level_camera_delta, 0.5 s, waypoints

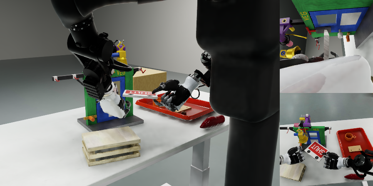R 45 251 925, -100 -5 6, -5 100 -6, 7, tips -29 110 191, -38 152 214, -42 112 160, -63 117 152, -84 123 145. L -85 246 891, 9 -7 99, -10 99 8, 21, tips 23 121 188, 24 180 198, 32 129 148, 54 134 141, 75 138 136. Camera 391, 0 25 97, 100 0 0

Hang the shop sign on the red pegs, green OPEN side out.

R562381499450492503493 L498500482500500500506t500500500i500499500
